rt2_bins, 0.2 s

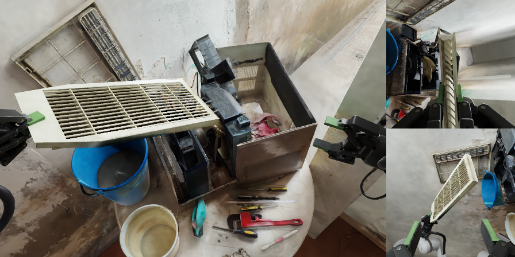R 353 -270 569, 51 86 0, 0 0 -100, 91. L 343 354 717, 78 -45 -43, 23 -43 87, 21. Camera 0 3 1140, 57 5 -82, -4 -100 -9

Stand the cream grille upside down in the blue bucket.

0 128 128 128 128 128 128 1 123 138 139 146 141 156 255
